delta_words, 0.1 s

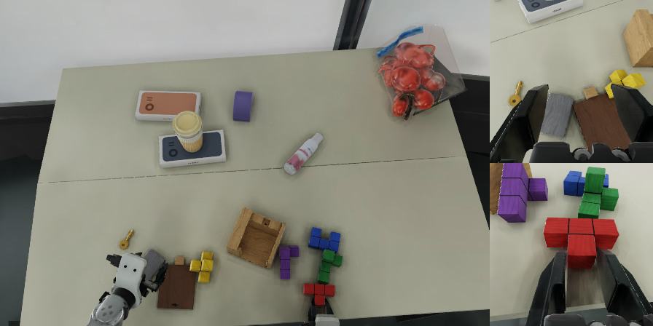R 156 1044 130, 3 32 95, 100 0 -3, 24. L -220 931 207, 31 56 77, 93 1 -38, 60. Camera 1058, -2 90 43, 100 2 0

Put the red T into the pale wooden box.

R right 1 up 8 tipaway 0 close 14 L tipaway 0
